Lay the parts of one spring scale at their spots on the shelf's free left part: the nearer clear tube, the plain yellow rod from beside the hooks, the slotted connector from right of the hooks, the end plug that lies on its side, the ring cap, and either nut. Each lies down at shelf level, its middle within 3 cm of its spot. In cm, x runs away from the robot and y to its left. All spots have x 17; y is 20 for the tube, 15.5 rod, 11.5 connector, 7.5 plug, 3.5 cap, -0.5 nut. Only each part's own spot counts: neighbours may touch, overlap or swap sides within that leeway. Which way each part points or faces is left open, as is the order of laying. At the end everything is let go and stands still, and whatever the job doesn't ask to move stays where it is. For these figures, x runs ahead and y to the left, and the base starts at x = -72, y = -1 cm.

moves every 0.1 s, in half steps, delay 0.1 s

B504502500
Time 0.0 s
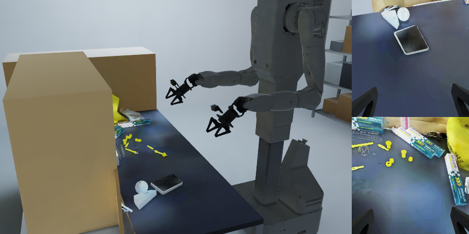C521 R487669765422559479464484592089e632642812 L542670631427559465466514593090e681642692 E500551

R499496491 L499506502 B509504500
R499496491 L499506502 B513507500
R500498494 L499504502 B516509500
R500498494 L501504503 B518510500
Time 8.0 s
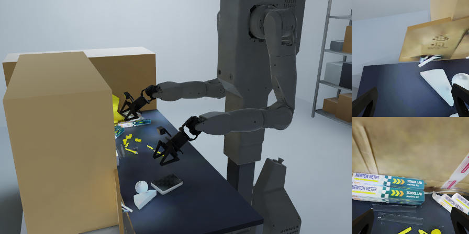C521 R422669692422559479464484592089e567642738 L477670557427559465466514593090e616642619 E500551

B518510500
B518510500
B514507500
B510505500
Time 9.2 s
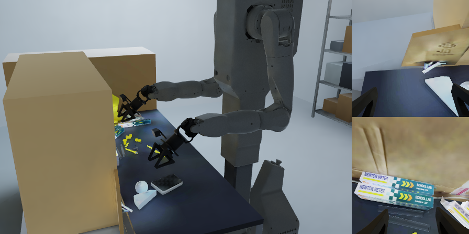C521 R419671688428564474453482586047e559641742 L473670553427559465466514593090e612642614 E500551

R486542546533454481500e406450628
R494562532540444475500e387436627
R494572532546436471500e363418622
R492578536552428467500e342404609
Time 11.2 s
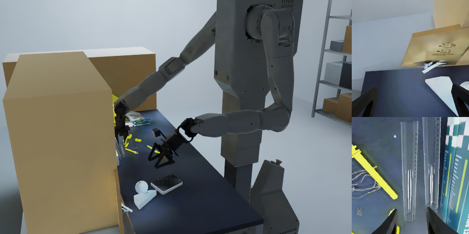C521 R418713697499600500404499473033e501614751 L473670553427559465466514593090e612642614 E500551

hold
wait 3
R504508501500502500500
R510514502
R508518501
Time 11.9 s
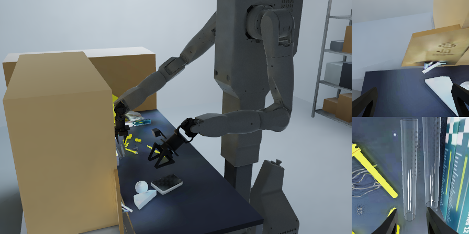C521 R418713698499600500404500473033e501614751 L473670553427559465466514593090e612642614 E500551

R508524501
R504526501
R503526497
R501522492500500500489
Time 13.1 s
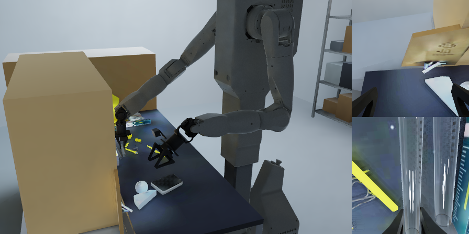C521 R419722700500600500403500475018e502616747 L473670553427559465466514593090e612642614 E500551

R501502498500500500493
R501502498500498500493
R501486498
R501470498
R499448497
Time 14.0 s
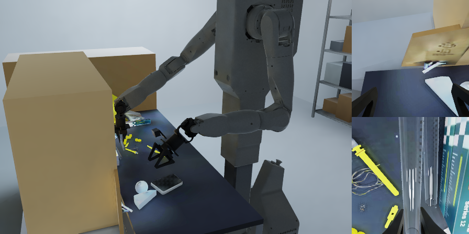C521 R417710699499600500404499474018e501613754 L473670553427559465466514593090e612642614 E500551

hold
hold
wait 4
R509494484500488500490
R518486466500474500490
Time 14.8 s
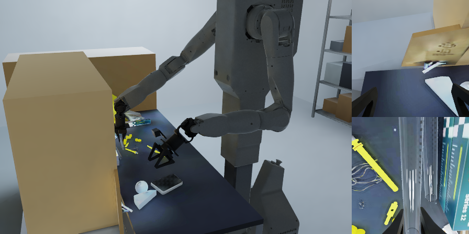C521 R418711699499600500404499472018e501613754 L473670553427559465466514593090e612642614 E500551

R536484432500458500490
R545486408500450500490
R552486387497440501490
R556488372497434501490
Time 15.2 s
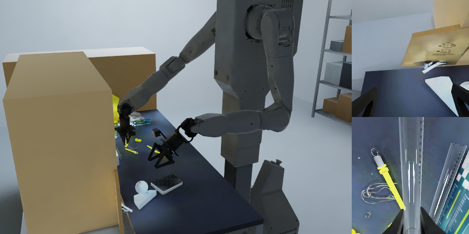C521 R427710686500600502416501446018e501614753 L473670553427559465466514593090e612642614 E500551

R561490369497430501490
R561492369497428501490
R558490370498428499490
R556490372498428499490
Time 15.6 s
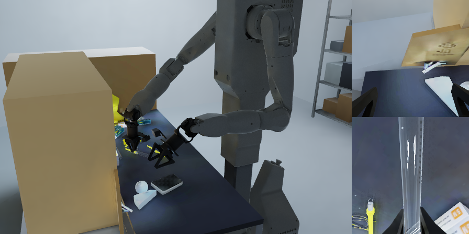C521 R441711662500600501453501412018e499614743 L473670553427559465466514593090e612642614 E500551

R553492373497430501490
R552496376497432501490
R547508394499438502490
R540516406499444502490
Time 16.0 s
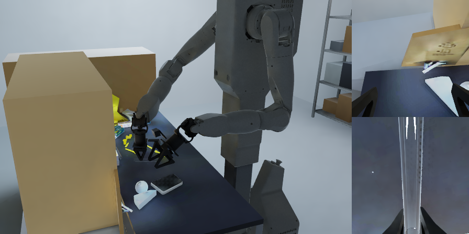C521 R454711638500600501502501400018e497615728 L473670553427559465466514593090e612642614 E500551

R524528434500456500490
R513540458500466500490
R501536481500482500490
R492532503
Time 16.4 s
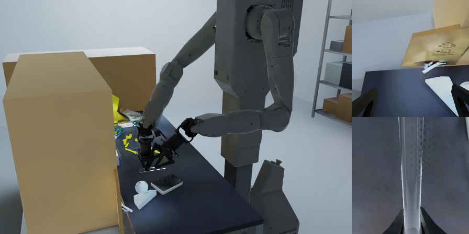C521 R461719624500600499532499405018e498615715 L473670553427559465466514593090e612642614 E500551

R491522505
R495514502
R497506501500500500516
R500502500500498500516
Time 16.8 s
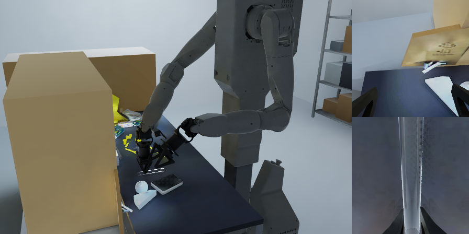C521 R458722626500600500531500405019e498615713 L473670553427559465466514593090e612642614 E500551

R500500500500498500512
hold
hold
hold
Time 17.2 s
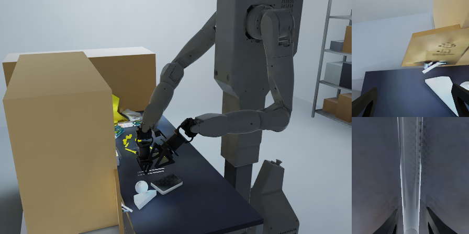C521 R458722626500600500532500405032e498615713 L473670553427559465466514593090e612642614 E500551

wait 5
R500482500
R500464500
R491446522500508500488
R472434549499518502488
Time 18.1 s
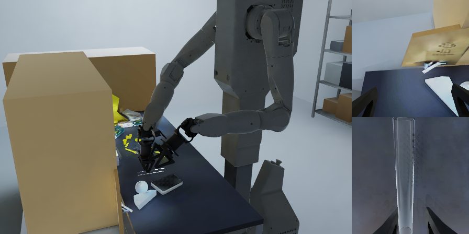C521 R461718625501600500533500406029e497615716 L473670553427559465466514593090e612642614 E500551

R450452592499530502493
R441476625502534501500
R442496639504540501500
R451506638504544500500
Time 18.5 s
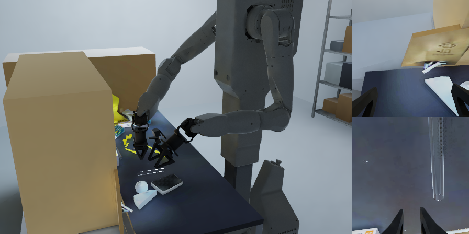C521 R451707640500600498513498401019e494612732 L473670553427559465466514593090e612642614 E500551

R460510633503546499500
R459508630503548499500
R457506623502548501500
R456506620502548501500
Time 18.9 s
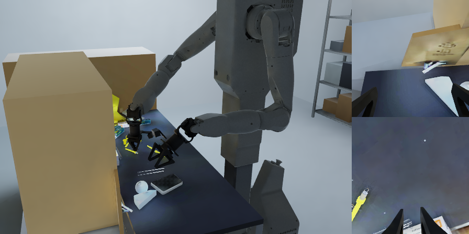C521 R441708666499600500481499402019e496610749 L473670553427559465466514593090e612642614 E500551

R461508607501546498500
R469514600501546498500
R473518584503542499500
R481522570503536499500
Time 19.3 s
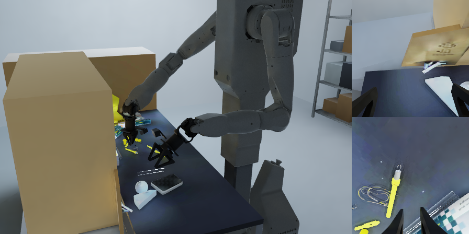C521 R433709687499600499448499415019e499609759 L473670553427559465466514593090e612642614 E500551

R488528547502530501500
R493530529500524500500
R503520510501514498500
R505508498
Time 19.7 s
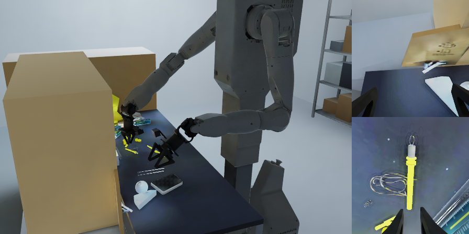C521 R430713695499600501435500424019e501609761 L473670553427559465466514593090e612642614 E500551

R502500494
hold
hold
hold
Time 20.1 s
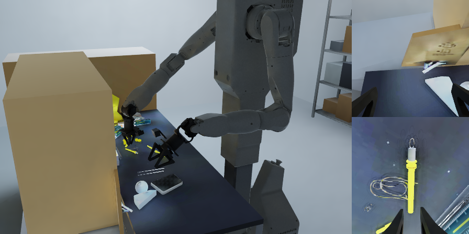C521 R431714695499600501434500425019e501610761 L473670553427559465466514593090e612642614 E500551

hold
hold
R504502495500500500507
R509502493500500500507
R513502490500500500505
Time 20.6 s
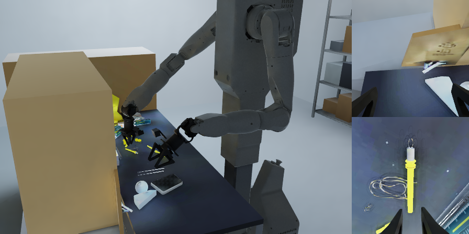C521 R431714694499600501433500425025e501610761 L473670553427559465466514593090e612642614 E500551

R515504489
R516504491
R511504494
R510504496
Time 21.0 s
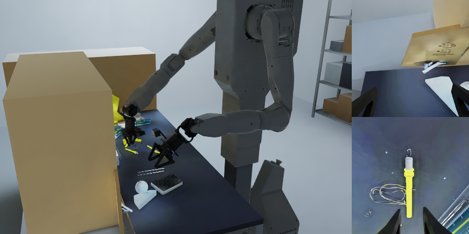C521 R433714692499600500433499425025e502610761 L473670553427559465466514593090e612642614 E500551

R511504494500502500500
R514504493
R518506492
R516506491
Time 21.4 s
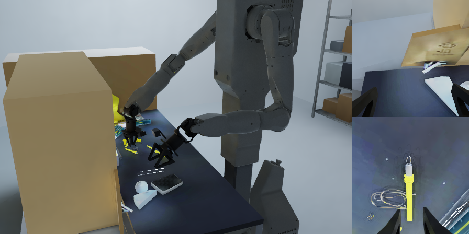C521 R435714690499600500432499426025e502611761 L473670553427559465466514593090e612642614 E500551

R511504494
R511504494
R512504492
R514504491500502500500
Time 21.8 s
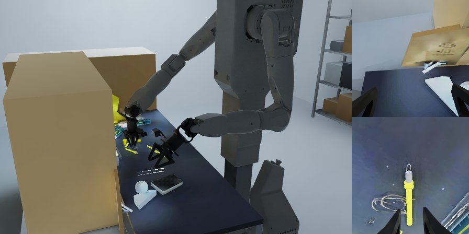C521 R436714689499600500432499426025e503611761 L473670553427559465466514593090e612642614 E500551

R516504491
R518506492
R510506496
R505508498
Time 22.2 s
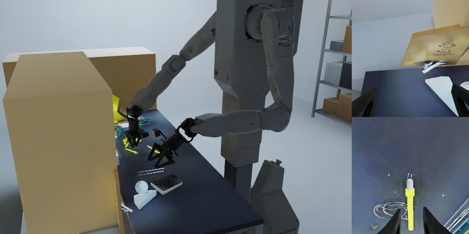C521 R438714687499600500432499427025e503612761 L473670553427559465466514593090e612642614 E500551

R504512500
R502516501
R503520503
R501518503
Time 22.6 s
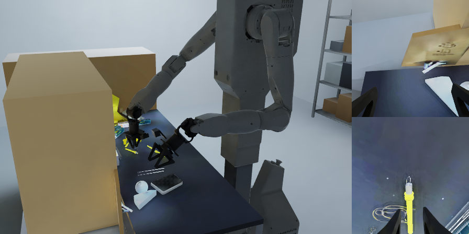C521 R438716687499600500431499428025e503613760 L473670553427559465466514593090e612642614 E500551

R504518501
R504518501
R504518501
R506520500
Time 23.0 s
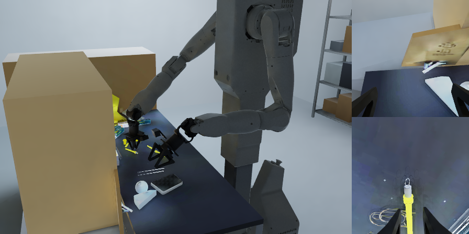C521 R438718687499600500431499428025e504614758 L473670553427559465466514593090e612642614 E500551

R504520500
R506516500
R506516502
R504516501
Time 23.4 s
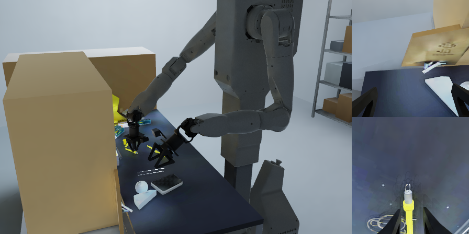C521 R438721687499600500431499428025e504614757 L473670553427559465466514593090e612642614 E500551

R504518501
R504518500
R504518500
R504518501
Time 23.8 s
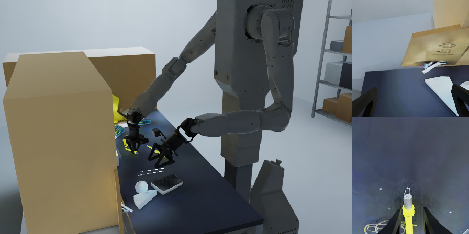C521 R438723687499600500431499428025e504615755 L473670553427559465466514593090e612642614 E500551

R504512501
R506506502
R506504502501498498481
R504504501501500498481
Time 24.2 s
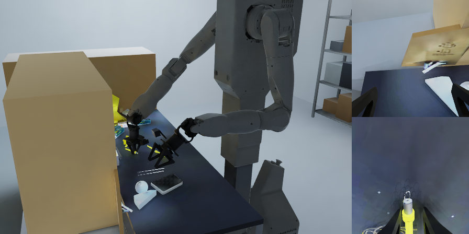C521 R438724687499600500431499428016e504616754 L473670553427559465466514593090e612642614 E500551

R504504501500500500492
R502504501
R504504501
R504504501
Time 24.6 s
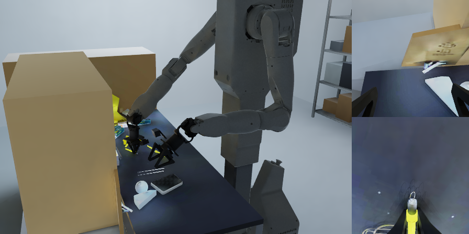C521 R438724687499600500431499428012e504616755 L473670553427559465466514593090e612642614 E500551

R504496501
R502490501
R502488501
R498484499
R494482504
R493486506
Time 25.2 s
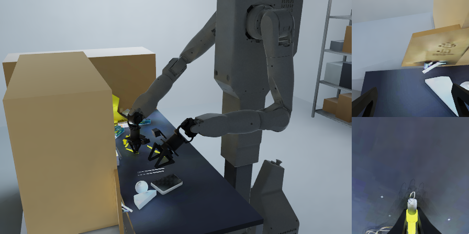C521 R440723685500600499432499427012e505615755 L473670553427559465466514593090e612642614 E500551

R494486504
R495484502
R494482500
R493480501
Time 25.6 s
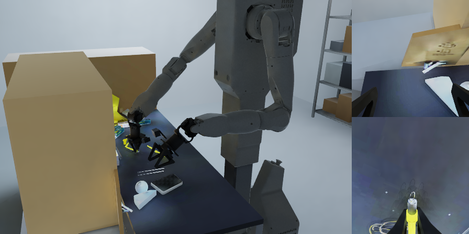C521 R441721686500600500432500427012e504615757 L473670553427559465466514593090e612642614 E500551

R493480501
R493480501
R493480501
R493480501
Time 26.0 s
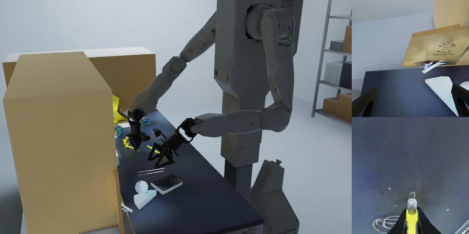C521 R441718686500600500432500427012e504614759 L473670553427559465466514593090e612642614 E500551

R493480501
R492486503
R492492503
R493494501
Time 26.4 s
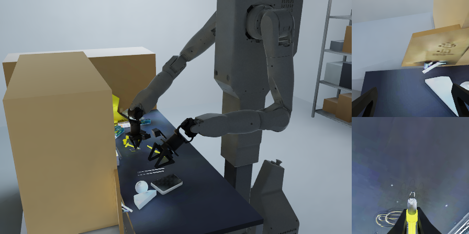C521 R441716686500600500432500427012e504613760 L473670553427559465466514593090e612642614 E500551

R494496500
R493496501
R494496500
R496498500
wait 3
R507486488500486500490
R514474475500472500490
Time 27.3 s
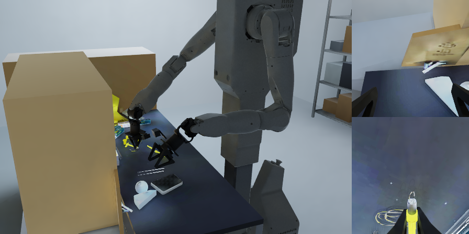C521 R441715686500600500433500426012e503612760 L473670553427559465466514593090e612642614 E500551

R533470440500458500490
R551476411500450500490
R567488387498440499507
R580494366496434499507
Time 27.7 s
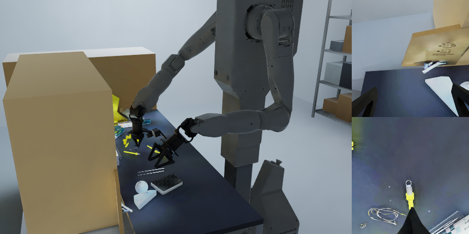C521 R448710674499600501461501408000e501612757 L473670553427559465466514593090e612642614 E500551

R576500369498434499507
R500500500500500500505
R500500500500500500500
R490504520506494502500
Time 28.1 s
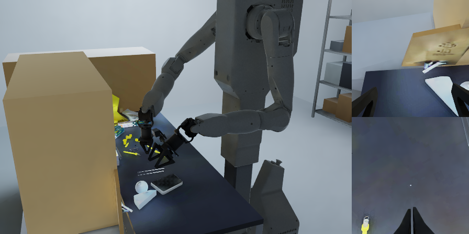C521 R457709657500600498482498402003e499613749 L473670553427559465466514593090e612642614 E500551

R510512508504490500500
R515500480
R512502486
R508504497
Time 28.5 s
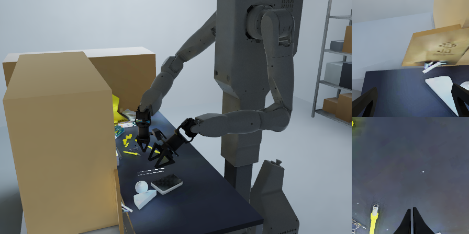C521 R455709661498600501484501401003e499612750 L473670553427559465466514593090e612642614 E500551

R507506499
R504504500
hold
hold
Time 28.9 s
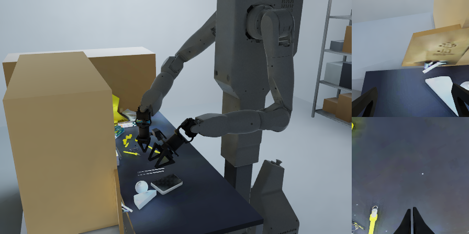C521 R455710661499600501484501401003e499612750 L473670552427559465466514593090e612642614 E500551

hold
R491500511500504500524
R480500524500510500524
R459500548498514499513
R443500568498518499500
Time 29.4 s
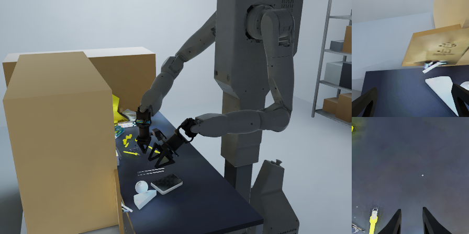C521 R455710661500600500483500402025e499612751 L473670552427559465466514593090e612642614 E500551

R430502582502522501500
R436506580502522501500
R450514560500520500500
R461520549498520499500
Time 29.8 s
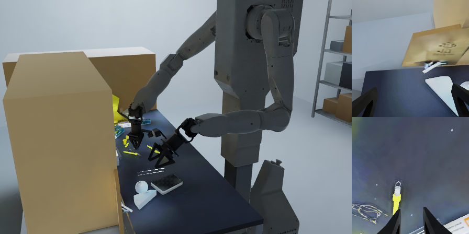C521 R442711676500600500468500405026e499610756 L473670552427559465466514593090e612642614 E500551

R478526528498516499500
R489530517500512500500
R495518507500508500500
R499506497
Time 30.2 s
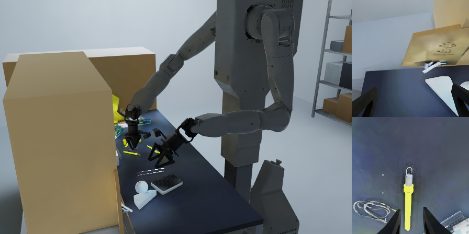C521 R438716683500600499460499408026e499610757 L473670552427559465466514593090e612642614 E500551

R497498497
R494496498
R494496498
R496496499
hold
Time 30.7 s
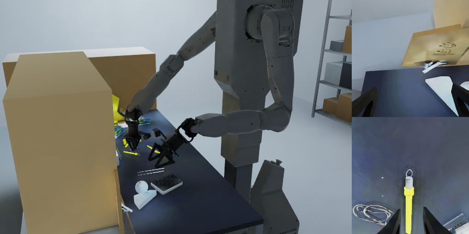C521 R438716682500600499459499409026e500611756 L473670552427559465466514593090e612642614 E500551

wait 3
R496500505
R492502510502502501500
R490502513502504501500
R490502515504504501500
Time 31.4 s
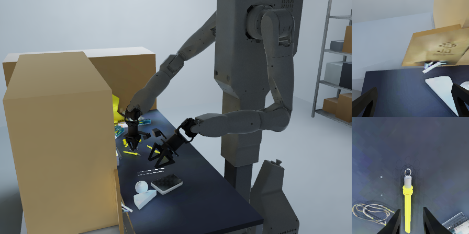C521 R438716682500600499458499409026e500611756 L473670552427559465466514593090e612642614 E500551

R492502510
R497506503
R500512504
R500516504
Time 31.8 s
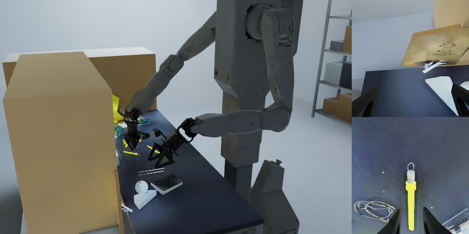C521 R436717685500600500456500410026e500611756 L473670552427559465466514593090e612642614 E500551

R502518501
R501514496
R503514499
R503516499
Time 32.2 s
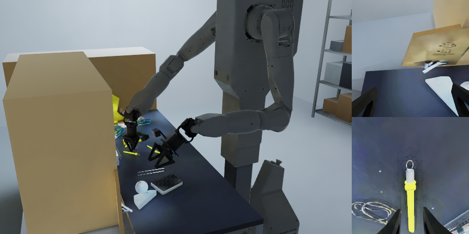C521 R435719684499600500455500411026e500612754 L473670552427559465466514593090e612642614 E500551

R502518501
R504518501
R504518500
R504514500
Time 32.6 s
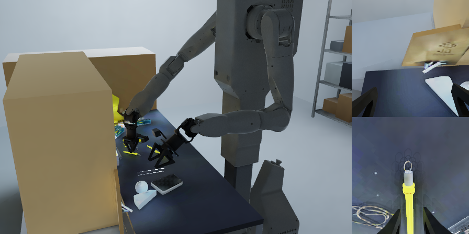C521 R435721684499600500455499411026e500612753 L473670552427559465466514593090e612642614 E500551

R504514500
R504516501
R506518502
R506518500
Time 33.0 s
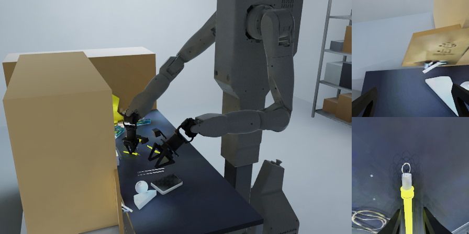C521 R434724684498600500455499411026e500613751 L473670552427559465466514593090e612642614 E500551

R506518500
R506518500
R500500500
hold
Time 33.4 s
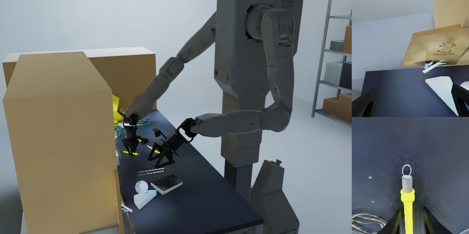C521 R434724684499600501456500410026e500614750 L473670552427559465466514593090e612642614 E500551

hold
R504504501
R504504501
hold
R501502503500500500474
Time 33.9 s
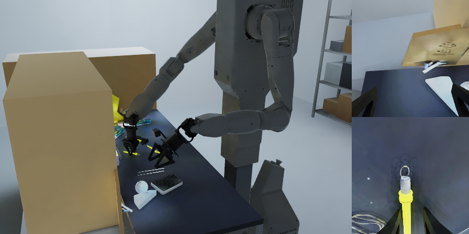C521 R435724684499600500456500410026e500614750 L473670552427559465466514593090e612642614 E500551

R502502501500500500474
R498502495497500501487
R497500492
R499500493
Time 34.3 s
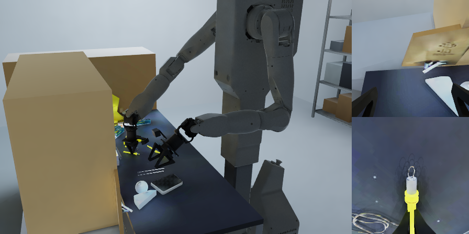C521 R435724685500600501456501410005e500613751 L473670553427559465466514593090e612642614 E500551

R498500495
R498500495
R498486495
R498470495
R498448499
